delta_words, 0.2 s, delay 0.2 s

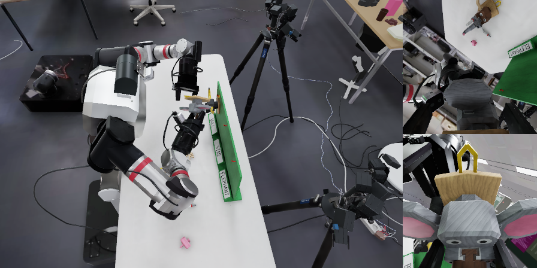R -19 895 732, 39 -20 90, 68 -59 -43, 56. L -73 882 809, -6 54 -84, 75 58 32, 84. Camera 1285, 0 82 57, 100 0 0

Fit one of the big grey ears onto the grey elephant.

R right 0 tipaway 0 close 41 L right 1 up 9 away 15 tipaway 0 open 2
